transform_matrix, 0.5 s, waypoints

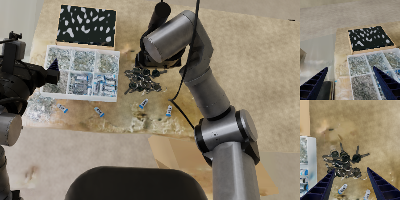R 473 -116 77, 20 1 -98, 10 -99 1, 72. L 447 231 137, 83 -11 -55, -14 -99 -1, 103. Camera 150 9 857, 26 -14 -96, 4 -99 16
right matrix: 0.975 0.101 0.198 0.473 0.101 -0.995 0.012 -0.116 0.198 0.008 -0.980 0.077; gripper: 0.072
left matrix: 0.542 -0.138 0.829 0.447 -0.085 -0.990 -0.110 0.231 0.836 -0.011 -0.548 0.137; gripper: 0.103

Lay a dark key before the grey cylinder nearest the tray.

right matrix: 0.943 -0.077 0.323 0.498 -0.074 -0.997 -0.021 -0.135 0.323 -0.004 -0.946 0.032; gripper: 0.010
left matrix: 0.544 -0.131 0.829 0.437 -0.086 -0.991 -0.100 0.288 0.835 -0.017 -0.550 0.147
